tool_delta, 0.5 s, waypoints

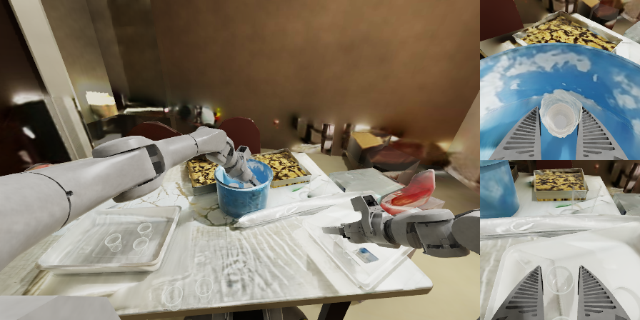R 342 542 514, -16 71 69, 97 0 23, 68. L 44 517 764, 33 78 54, 86 -1 -51, 72. Base. Camera 586, 0 46 89, 100 0 0

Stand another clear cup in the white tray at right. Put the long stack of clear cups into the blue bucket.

R498497501500500500502 L499498500500500500502 B499500500
